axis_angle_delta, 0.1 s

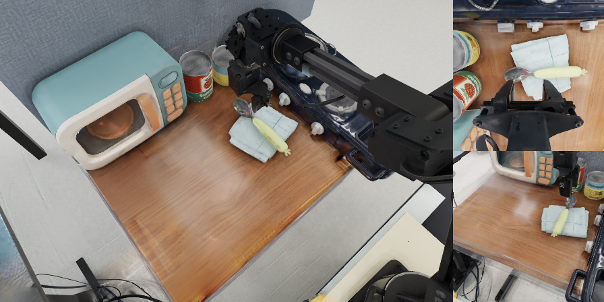R 399 -47 91, -2 -7 -100, -100 -2 2, 43. Camera 154 198 545, 36 -29 -89, -61 -79 1

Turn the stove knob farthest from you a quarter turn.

position: -0.6 4.2 0.7; rotation: 0.78 -0.18 0.60 2.5; gripper: 4.5
